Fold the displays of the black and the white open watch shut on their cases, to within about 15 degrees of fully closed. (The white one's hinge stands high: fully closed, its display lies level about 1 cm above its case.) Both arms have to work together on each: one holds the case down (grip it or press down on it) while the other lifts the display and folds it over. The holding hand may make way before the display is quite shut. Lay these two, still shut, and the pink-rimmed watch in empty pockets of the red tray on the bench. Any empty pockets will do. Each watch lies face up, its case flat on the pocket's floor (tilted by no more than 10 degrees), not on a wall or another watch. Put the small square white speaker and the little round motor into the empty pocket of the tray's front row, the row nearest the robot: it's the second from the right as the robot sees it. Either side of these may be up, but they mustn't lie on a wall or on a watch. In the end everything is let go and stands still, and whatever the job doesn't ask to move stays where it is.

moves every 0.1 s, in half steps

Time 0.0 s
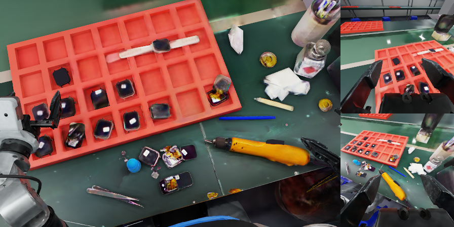C572 R568627287450558564581506558083e585621222 L438633305502532595600498499082e456641230

L515514490494514505460
L531530478485528510460
L542540472480538513460
L544540472480538513471
L546540471482538512484
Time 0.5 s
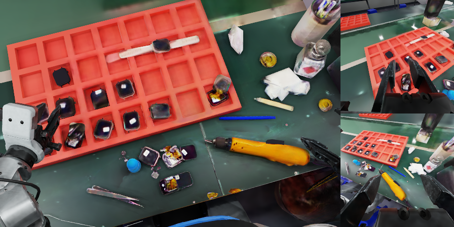C572 R568627287450558564581506558083e585621222 L445640300519543588597504476024e452640224

L545540470482540512494
L543540471480540513500
L540542471480538513500
L540542471480538513500
L539542469480538513500
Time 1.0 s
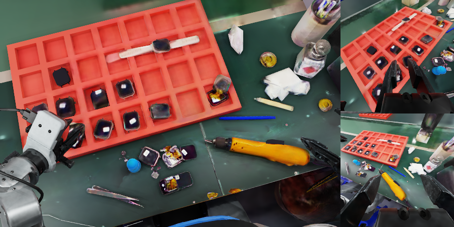C572 R568627287450558564581506558083e585621222 L456650293540558571584508447021e447637219

L539542469480538513500
L538542467480536513500
L536544469480536516500
L533544471480536516500
L529540475482534516500
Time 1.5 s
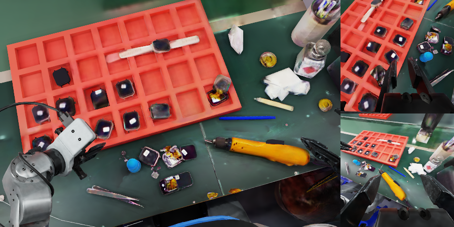C572 R568627287450558564581506558083e585621222 L466659286552572546563504423021e444634220

L523534477486528514500
L516528482487522513500
L505516491493512508500
L501512494493508508500
L499510493495508507500
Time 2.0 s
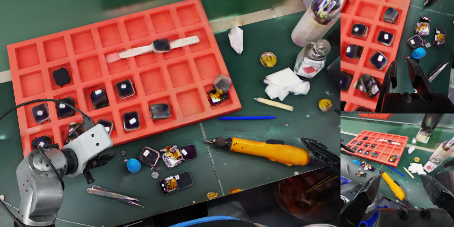C572 R568627287450558564581506558083e585621222 L472664282555577531550500413021e443633222

L498512494495508507500
L499510496496506508500
L499508498496506508500e489486509
L498508497496506508500e489486509
L502508496497506505500
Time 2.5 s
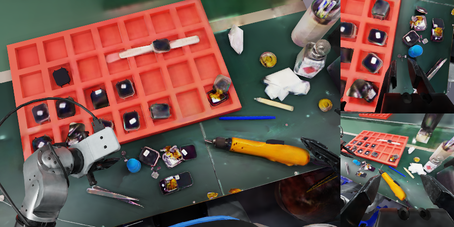C572 R568627287450558564581506558083e585621222 L474667279553581523542498409021e442631223

L500506500
L494500505
L491496507
L491496507
L489496509
L489496509
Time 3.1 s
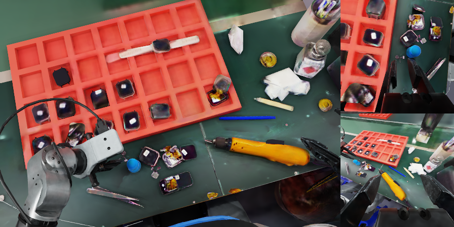C572 R568627287450558564581506558083e585621222 L474668279554582521540497409021e442631224

L491496507
L492496506
L495496504
L497498502
hold
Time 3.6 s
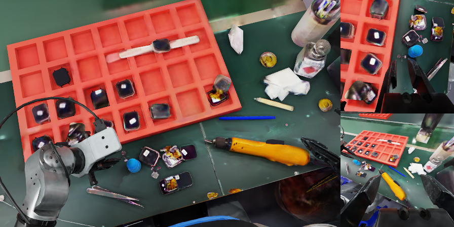C572 R568627287450558564581506558083e585621222 L474667279553582523542498409021e442631224

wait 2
L504516505500496500500
L507532509500490500500
L510540510499492498500
L512538503497496500500
L510530500
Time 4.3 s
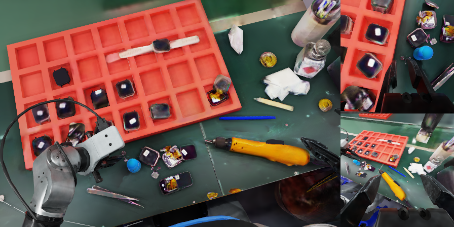C572 R568627287450558564581506558083e585621222 L474672282552582526547499411021e444633224

L512524498
L513520497
L513516497
L510512497
L508508497
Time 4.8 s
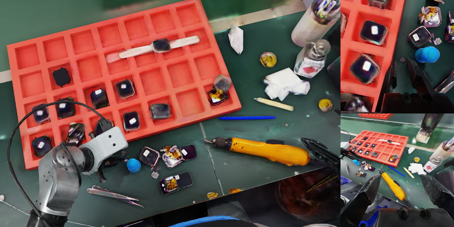C572 R568627287450558564581506558083e585621222 L475675282551582526547499412020e445634225

L508506497
L506506495
L506506495499500498480
L505506496499500498480
L501494492496500498493
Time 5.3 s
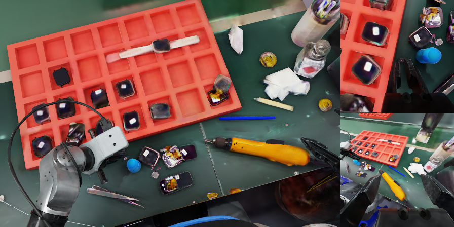C572 R568627287450558564581506558083e585621222 L475675283551582527547500412008e445634225

L497482490496500498493
L493472488496500498493
L489464493
L496474495
L500484500
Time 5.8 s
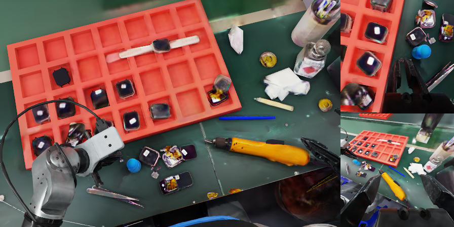C572 R568627287450558564581506558083e585621222 L474671281551582525547498412008e444633224

L501492502
L500494500
L501492502
L501492502
L500494500
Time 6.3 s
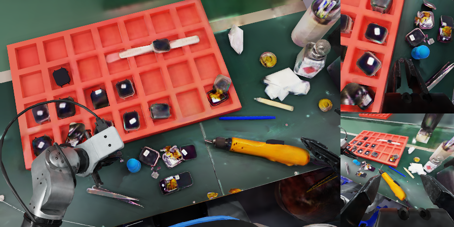C572 R568627287450558564581506558083e585621222 L474671281551582525547498412008e444633224

hold
hold
hold
hold
L501486502
L501474502
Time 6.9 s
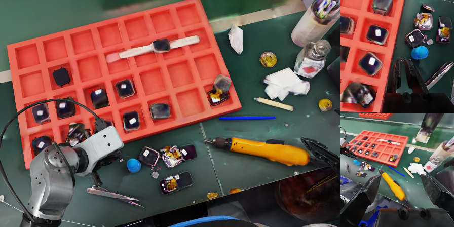C572 R568627287450558564581506558083e585621222 L474669281551582526547498412008e443632224

L500478500
L502488499
L509496505
L517496515502500499493
L540498527
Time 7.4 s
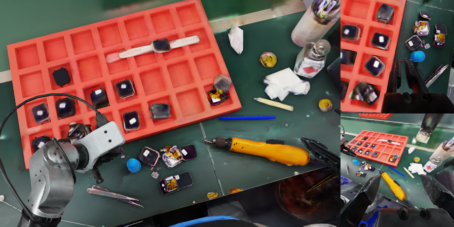C572 R568627287450558564581506558083e585621222 L475666282552581526547499412008e443632226

L555502538500498497493
L562504546
L560510544498496501493
L560510547498496501493
L560510547
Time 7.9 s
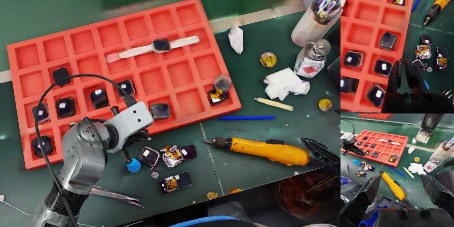C572 R568627287450558564581506558083e585621222 L491664293555579527547498412008e452634239

L560510547500496500493
L560510547
L560508547
L560508550501498502493
L561508548
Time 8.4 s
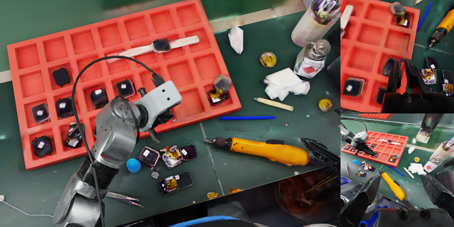C572 R568627287450558564581506558083e585621222 L505665304557577529548497412008e463633250

L557508547
L552508543502498503493
L543512535
L532510528
L524508524
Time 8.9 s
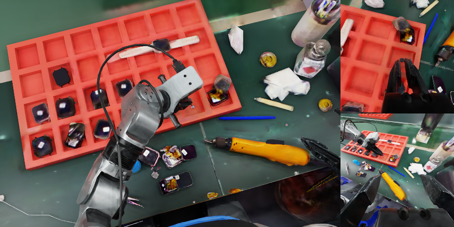C572 R568627287450558564581506558083e585621222 L515666312556577530550497413008e473630256

L525510519
L520510512
L516508508
L512508506
L512510503
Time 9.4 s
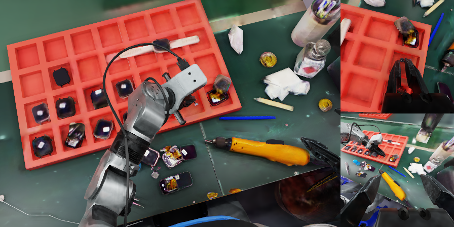C572 R568627287450558564581506558083e585621222 L517669314555578530550498414008e476628258

L511506501
L511506501504504499493
L512510498
L512508498
L512506498
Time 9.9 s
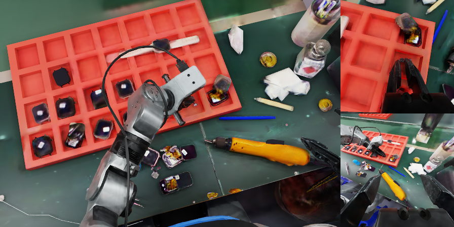C572 R568627287450558564581506558083e585621222 L517671315556577531550498414008e476629257

L513506497
L513504497
L513502497
L513498497501504502514
L513498497501504502509
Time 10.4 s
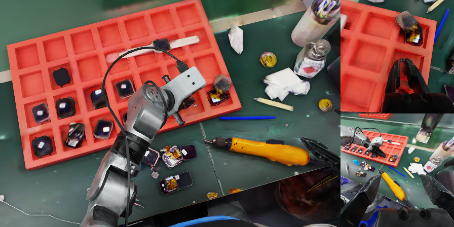C572 R568627287450558564581506558083e585621222 L517672315556577531550499414014e477629257

L513498497501504502505
L512498498
L509498498
L506498498
hold
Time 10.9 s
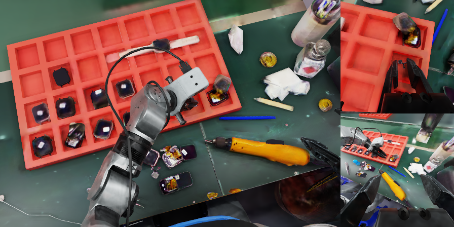C572 R568627287450558564581506558083e585621222 L518672314556577531549499413017e477629258

hold
hold
hold
R488506502501498502500 L500492500
R478510502504498502500 L498486501
R470514504506496501500 L498482501
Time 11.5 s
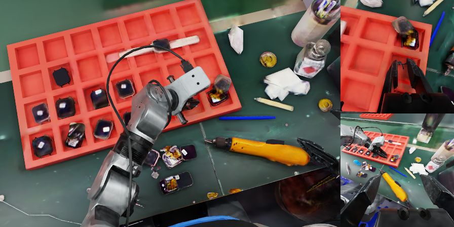C572 R567628287449558564581507558083e584622221 L519671314556577531549499413017e477629258

R468514505506496501500 L494484499
R468514505504496499500 L493484501
R472514504504496499500 L493486501
R471514502503496498460 L492488499
R470514504500496497460 L489490496
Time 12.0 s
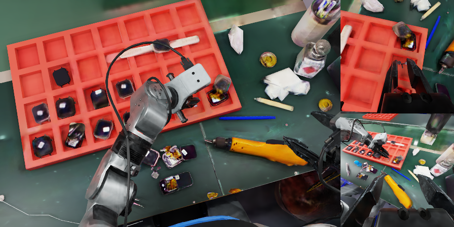C572 R560632288447555564579506561060e581626221 L519667314556577531549499413017e476628258

R467514503500494497460e502498499 L489490496
R468518502499496496476e503496498 L488492494
R463516501499492498489 L487494493
R466512502499494498500 L488496494
R470512501499494498500 L481494489498498501531
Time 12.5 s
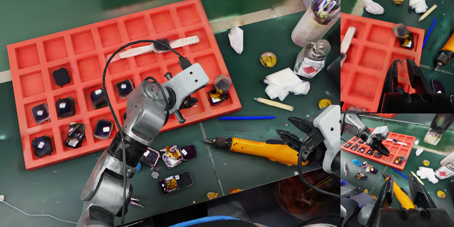C572 R555635289447557563578504562027e581626222 L517664313557576531548499412023e474629257

R469512499498494497500 L475492484498500501531
R467514500498494497500 L471490480498500501519
R470514501496496495500e512492511 L472488481
R469514499495494497500 L472488481
R465512497496494498500 L472488481
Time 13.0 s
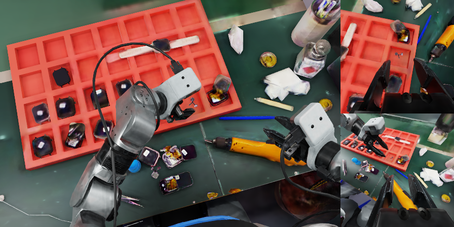C572 R549638290448560560577502564027e583626225 L513661308557577529547499412048e469630255

R468512498496494498500 L474490483500498503500
R468510498496494498500 L474490483
R469510499498494497500 L472492481
R469512496496494498500 L468494479500500503500
R469512496496494498500 L468494479
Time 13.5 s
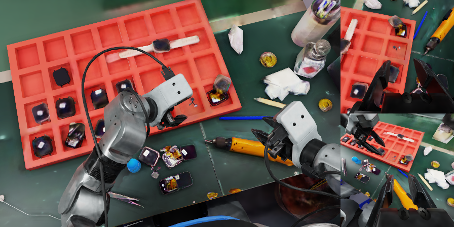C572 R544640290449563558576502565027e584624228 L508659304556578529546499411048e464631253

R469512496498494497500 L469492481
R469512496498494497500e509490518 L471492480
R469512496498492497500 L471492480
R469506499498494501500 L472492484
R474508500497496500500 L472492484497498500500
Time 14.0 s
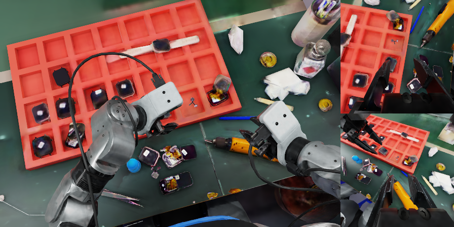C572 R539642291449565556574500568027e585624233 L504657300556578528545500411048e459632250

R476512496e506490518 L469496484
R478514495496496498500e510486515 L467498480
R475510494496496501500 L468496479
R473508495496496501500 L468494479
R475508497 L469494481500498500500
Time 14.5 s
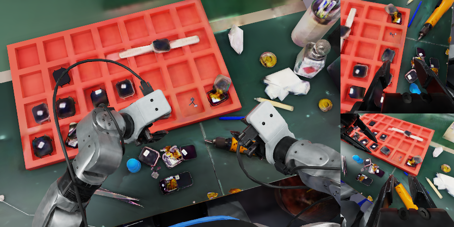C572 R535645291449567554573500569027e586623237 L498656295555579527545499411048e455631247

R477514493496496498500e502494522 L469494481
R479512493496496498500e504490518 L472496484
R478508495 L471498482
R475506494497496500500 L468500482
R475506494 L467498480498498501500
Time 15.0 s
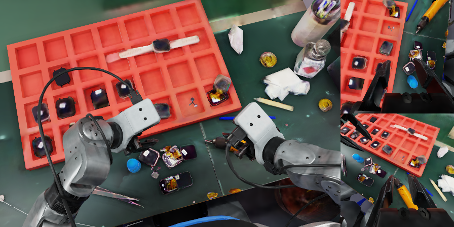C572 R531647290450569551571499570027e586623241 L492656290555579527544499410048e450631242

R477510490496496498500 L467498480
R480512491496496498500e496498518 L468498479
R478510492496496498500e498496520 L468500479
R477510493496496498500 L467498480
R477506493 L469498484
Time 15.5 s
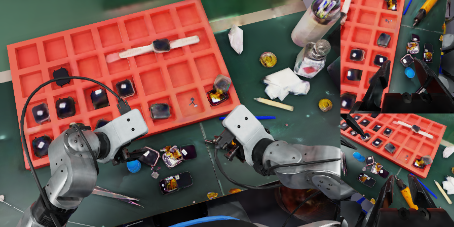C572 R527649289451572549570499572027e584624245 L487656285555580526544499410048e446631236

R477508490497496500500 L469498484
R477510487497494500500 L468498482500498500500e475486471
R477510487496494498500 L464498480e474484467
R479510489496496498500 L467498480
R477508487496496498500 L469498481500498500500
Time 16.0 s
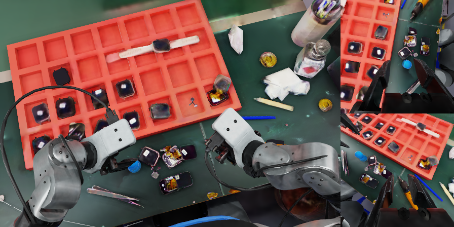C572 R523651288451574547569499573027e582626248 L482656280555580525543498410048e442629230

R479508486496496498500e492502516 L465498482
R478508485496494498500e492500516 L464498480
R477508487 L468498482
R476506489497496500500 L466498483
R476508486 L465500482500498503500e482480468
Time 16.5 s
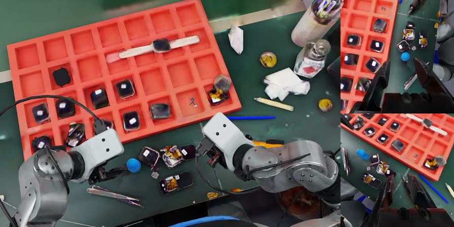C572 R520654286452576545567499574027e580627251 L477656276555580524543498410048e439628223

R475508484497494500500 L464500480e481476464
R475510481498494497500 L465500479
R476508483498494497500 L467500480
R477510480496494498500 L464498483
R478510482496494498500 L462496481
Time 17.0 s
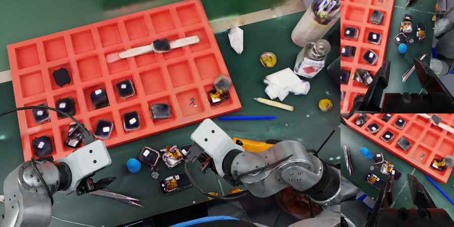C572 R516656283453578542566499575027e576630253 L471656271555580524542498409048e437624216

R478508485498494497500 L464498483500498503500
R476506483498492497500 L464498483
R475508481496492498500 L462500481e491472469
R475508481496494498500 L461500477e491470466
R475508481497494500500 L462498481
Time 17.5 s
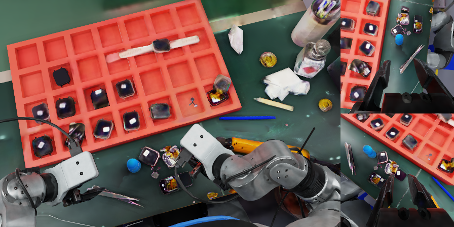C572 R512659280454580539564499577027e572632255 L466657266555581522541497409048e436621210

R475508481499494498500 L464496483501498502500
R475508481499494498500e483504514 L462498481
R476508486500494497500e482502516 L460498478
R478506485499494498500 L462498481
R475506484496494498500 L471496490e493472485
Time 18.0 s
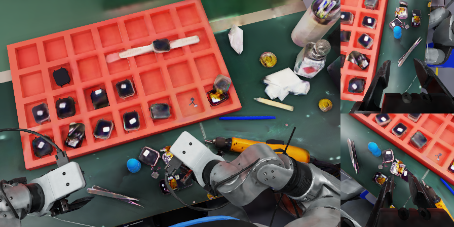C572 R508661277456582537562498578027e568633257 L461657262555580523541498409048e436619205

R471508482495494497500 L481496495e491472492
R467510478493494495500 L486498498
R470510478492494493500 L490500497
R473510478493492495500 L488502497
R475508479493492495500 L488500497
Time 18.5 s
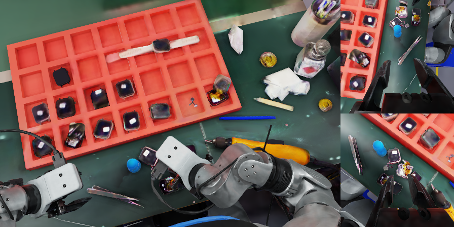C572 R503664274459585532560499580027e562635259 L460657261554581523541498409048e435616204

R478506482495494497500 L492500499
R479504483496494495500 L494498499
R480502485496494495500e483492521 L496498501
R479500486496494498500e484490525 Le496488501
R480502485495496497500 Le496488501
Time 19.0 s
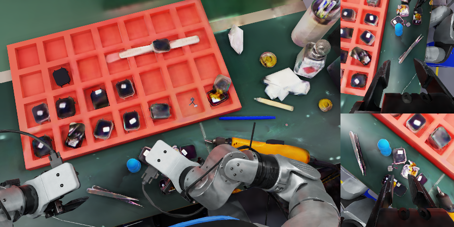C572 R500666272463588529559498581027e558635262 L458656262553581524542499409048e435615204

R483502485495496497500
R484500487496496498500 L503504498
R484500487496496498500
R483498488497494500500e489488521
R481498489497494500500e487484526
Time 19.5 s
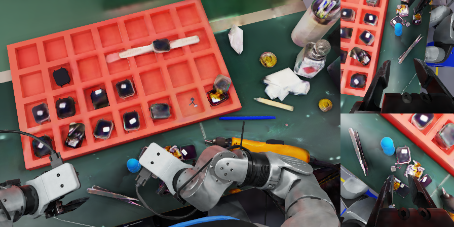C572 R498667271466590527558497581027e555634264 L459657261554581523542498409048e435614204

R483500488496496498500
R483500485494496499500
R484498487494496499500
R484498490
R481498489497494500500
